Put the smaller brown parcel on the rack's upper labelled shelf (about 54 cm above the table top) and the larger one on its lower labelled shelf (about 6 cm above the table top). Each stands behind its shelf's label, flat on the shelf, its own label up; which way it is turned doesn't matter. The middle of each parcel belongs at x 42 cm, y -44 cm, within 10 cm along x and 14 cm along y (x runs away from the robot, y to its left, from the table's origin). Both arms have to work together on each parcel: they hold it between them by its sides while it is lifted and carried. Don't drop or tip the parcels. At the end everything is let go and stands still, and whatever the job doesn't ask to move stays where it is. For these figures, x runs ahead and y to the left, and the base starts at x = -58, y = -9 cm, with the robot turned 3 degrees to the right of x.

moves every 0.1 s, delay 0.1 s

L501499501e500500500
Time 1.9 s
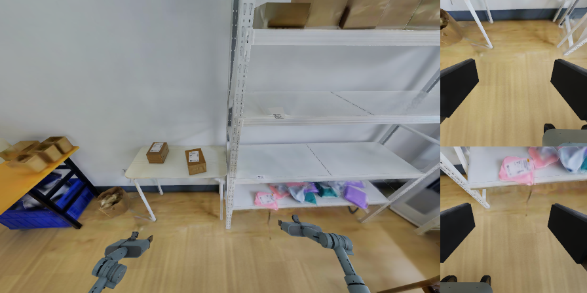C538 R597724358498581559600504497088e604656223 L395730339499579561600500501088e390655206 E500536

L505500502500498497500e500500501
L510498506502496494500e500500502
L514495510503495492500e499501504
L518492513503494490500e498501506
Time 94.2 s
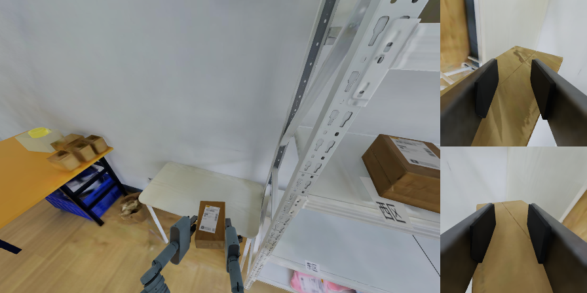C538 R508696346492535593498594465037e578656212 L469695346531552580503416554038e390657215 E500536

R495498487 L498498487
R495498486 L498498486
R495498486 L498498486
R495498486 L498499486
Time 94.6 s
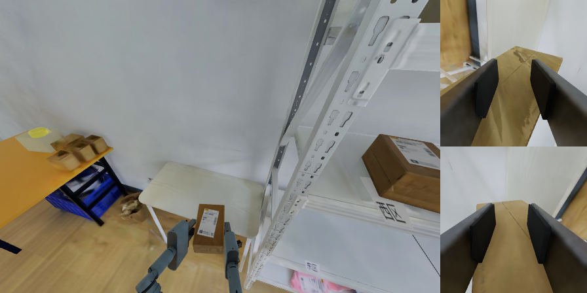C538 R507695341492534594498594465037e578656209 L468694341531552580503416554038e389656210 E500536

R495498487 L498499486
R496498490 L499499489
R497497491e503500499 L500498490
R497496490e503500499 L499497490
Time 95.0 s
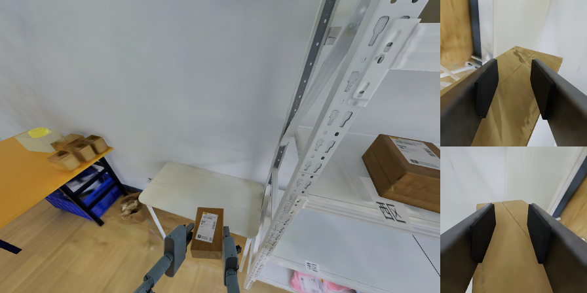C538 R506695336492535593498594465037e578656205 L466693336531552580504416554038e388656205 E500536

R496497492 L500497491
R497494492 L501495492
R498492490 L501492490
R498490491 L501490490
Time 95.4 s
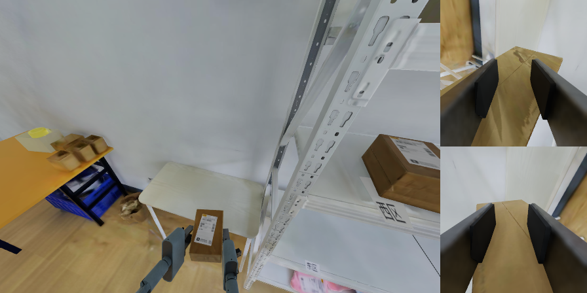C538 R505693332492534594498594465037e579655203 L466691333530552580503416554038e387655202 E500536

R498489491 L501489491e494499498
R499489491 L502489491e494499498
R499491493 L502491492
R498495497 L502495496
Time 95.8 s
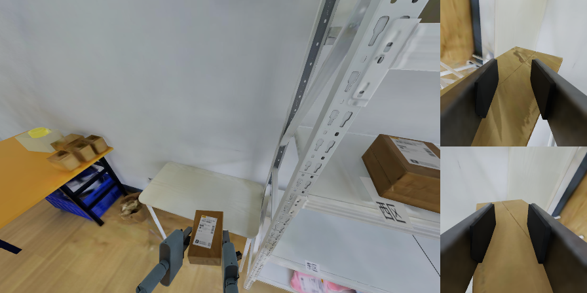C538 R505688328492534594498594465037e580655200 L466687329530552580504416554038e385654200 E500536

R498498499 L502499499
hold
hold
L502499499
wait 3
B498499497
B493497495
B488496493
B484495493
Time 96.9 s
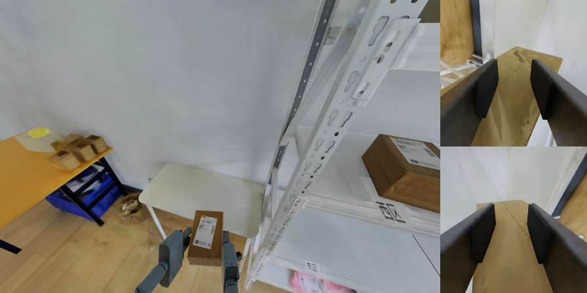C538 R505688328492535593498594465037e580654199 L466686328530552580504416554038e385654200 E500536

B481494491
B480494491
B480494491
B480494491
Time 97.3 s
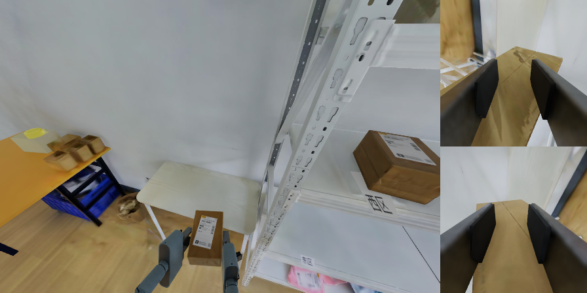C538 R505688328492535593498594465037e579654199 L466686328530552580504416554038e385654200 E500536

B480495491
B480495490
B480495490
B480494491
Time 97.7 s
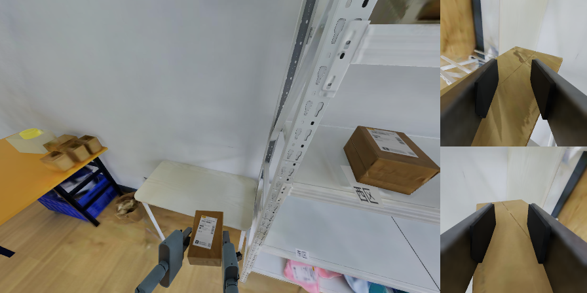C538 R505688328492535593498594465037e580654199 L466686328530552580504416554038e385654200 E500536

B480494491
B479494491
B479494491
B479494490
